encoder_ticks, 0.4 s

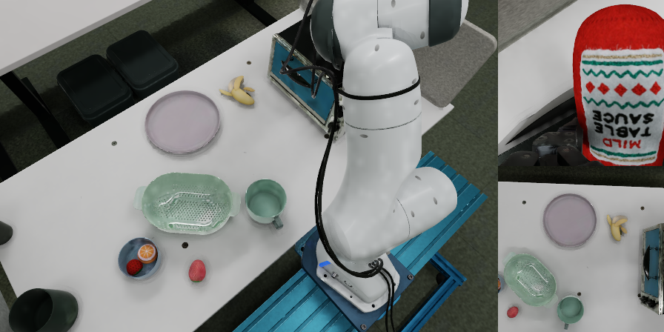R joints -16 36 -44 -85 28 110 57, 458 -524 274, -1 0 -100, -86 51 1, 61. Camera 7 318 1008, 35 -29 -89, -64 -77 0
1868,2455,1549,1080,2361,3305,2698,61

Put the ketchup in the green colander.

1926,2387,1539,985,2333,3339,2641,22
